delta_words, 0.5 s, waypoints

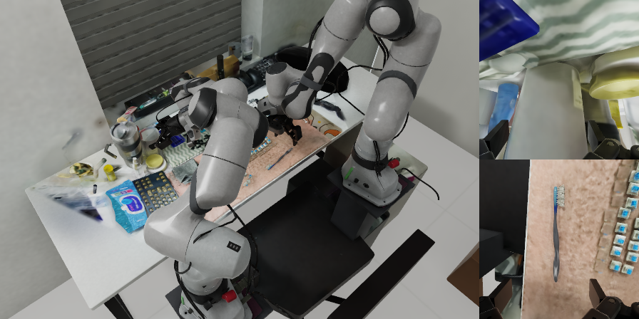R 189 1082 999, 18 98 -2, -73 15 67, 88. L -363 1108 1023, -84 53 -9, 10 0 -99, 88. Camera 1176, 0 77 64, 100 0 0

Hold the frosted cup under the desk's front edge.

R right 4 down 8 cw 1 tipleft 2 close 19 L right 1 up 1 near 1 tipaway 0 close 18
